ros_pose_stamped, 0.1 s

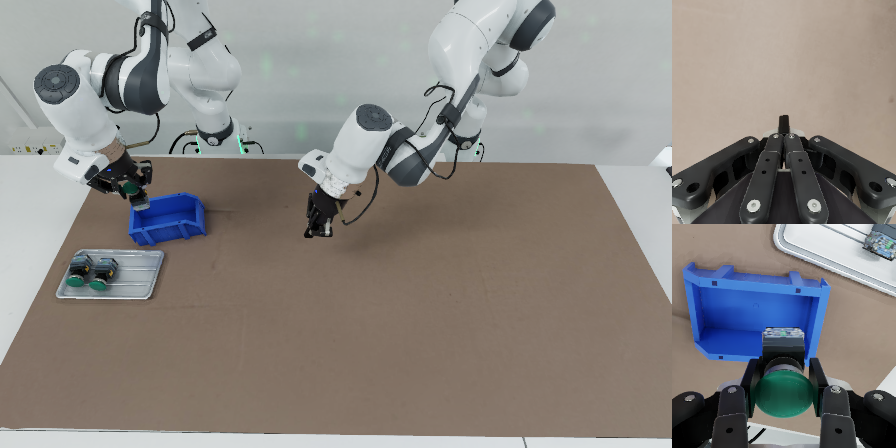R 424 -504 183, -18 -10 -98, 34 -94 3, 39. L 510 -76 135, 9 -37 -93, -97 -24 1, 0. Camera 1034 -24 881, -60 1 -80, 0 100 1
right_pose: {position: {x: 0.4243, y: -0.5037, z: 0.1833}, orientation: {x: 0.980, y: 0.171, z: -0.097, w: 0.032}}
right_gripper: {position: 0.0394}
left_pose: {position: {x: 0.5102, y: -0.0759, z: 0.1348}, orientation: {x: 0.774, y: -0.604, z: 0.150, w: 0.120}}
left_gripper: {position: 0.0000}

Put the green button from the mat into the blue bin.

right_pose: {position: {x: 0.4176, y: -0.5059, z: 0.1791}, orientation: {x: 0.988, y: 0.124, z: -0.089, w: 0.010}}
right_gripper: {position: 0.0004}
left_pose: {position: {x: 0.5101, y: -0.0759, z: 0.1347}, orientation: {x: 0.774, y: -0.604, z: 0.150, w: 0.120}}
left_gripper: {position: 0.0001}
